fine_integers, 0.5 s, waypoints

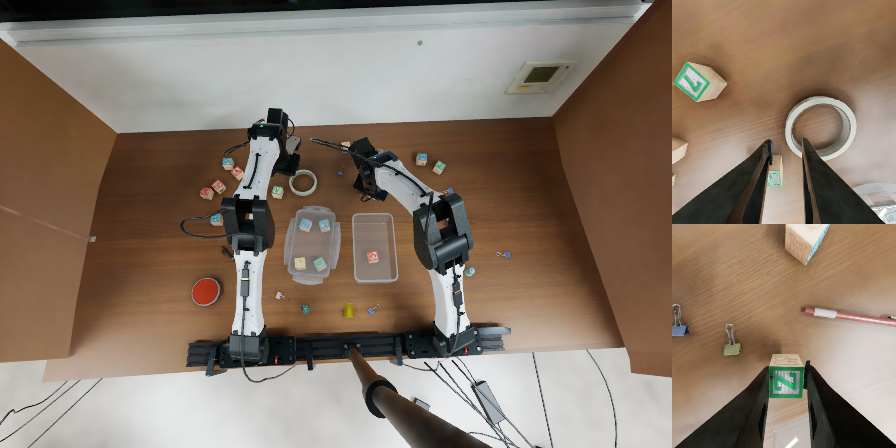R 460 -100 51, 25 -12 -96, -48 -88 -1, 28. L 540 170 59, 16 -6 -98, -32 -95 0, 27. Camera 15 41 918, 36 -2 -93, -5 -100 0
45952,-10045,5084,29624,-7526,4207,2840,53981,17032,5868,30577,-5073,2665,2681

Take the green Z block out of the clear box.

45892,-9925,3072,29624,-7454,4141,1774,53932,17017,5873,30603,-5046,2680,2624
